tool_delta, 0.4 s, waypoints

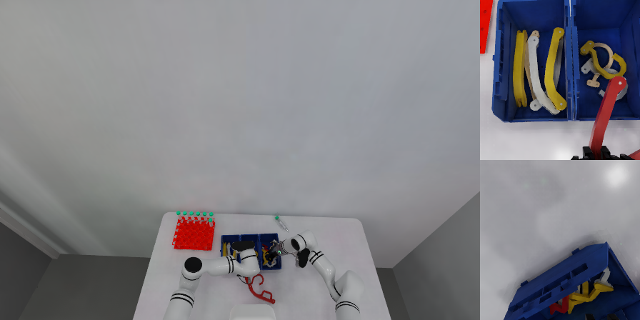R 116 1231 512, -34 92 22, -54 0 -84, 19. L 4 1242 417, -4 99 17, 100 3 5, 12. Camera 1317, -1 73 68, 100 2 0

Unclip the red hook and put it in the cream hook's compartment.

R507554473490495477501 L500500500500500500488
